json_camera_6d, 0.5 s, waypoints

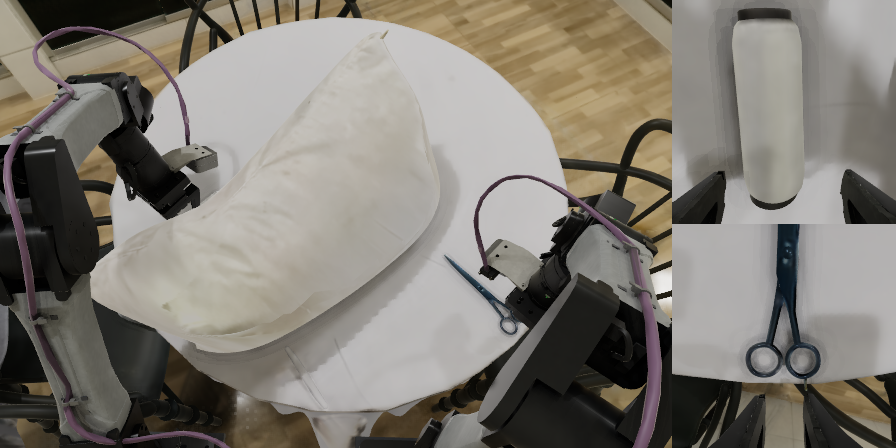R 287 130 733, 0 45 90, 72 -63 31, 19. L -254 -19 812, 29 59 75, 70 41 -59, 59. Camera 771, 0 -45 -89
{"right": {"position": [0.287, 0.130, 0.733], "rotation": [-0.698, -0.640, 0.321, 0.716, -0.626, 0.309], "gripper": 0.019}, "left": {"position": [-0.254, -0.019, 0.812], "rotation": [0.658, -0.694, 0.292, 0.696, 0.413, -0.588], "gripper": 0.059}}

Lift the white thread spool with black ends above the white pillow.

{"right": {"position": [0.287, 0.130, 0.733], "rotation": [-0.698, -0.640, 0.321, 0.716, -0.625, 0.310], "gripper": 0.020}, "left": {"position": [-0.245, -0.009, 0.838], "rotation": [0.644, -0.716, 0.268, 0.710, 0.429, -0.558], "gripper": 0.058}}
